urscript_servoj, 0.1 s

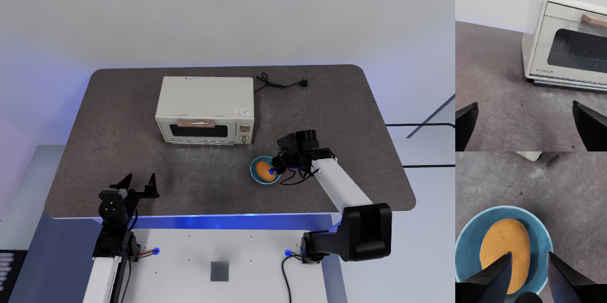R joints 7 75 48 -32 -21 -20, 306 -206 98, 39 40 -83, 55 -82 -14, 31. L joints -1 1 0 -11 7 -11, 234 275 119, 97 -15 -21, -10 -97 21, 88. Camera -128 -34 917, 50 1 -86, 1 -100 -1
servoj([0.1276, 1.3175, 0.8384, -0.5610, -0.3612, -0.3442]) # right
rq_move(164) # right
servoj([-0.0219, 0.0155, -0.0052, -0.1951, 0.1245, -0.1999]) # left
rq_move(0) # left

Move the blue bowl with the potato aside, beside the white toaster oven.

servoj([0.0793, 1.3237, 0.8319, -0.5500, -0.4279, -0.3777]) # right
rq_move(167) # right
